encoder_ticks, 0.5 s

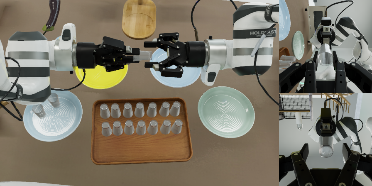R joints 18 17 -2 -126 100 96 36, 475 -1 195, -9 100 1, -100 -9 0, 68. L joints -56 10 36 -136 -111 97 56, 471 29 192, 8 -100 -1, -1 -1 100, 33. Camera -16 3 850, 49 1 -87, 6 -100 2
2249,2239,2028,619,3183,3136,2460,68,1407,2162,2460,495,787,3156,2682,33

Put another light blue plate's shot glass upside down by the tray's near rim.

2249,2235,2028,612,3182,3138,2461,68,1407,2154,2462,491,789,3158,2679,0
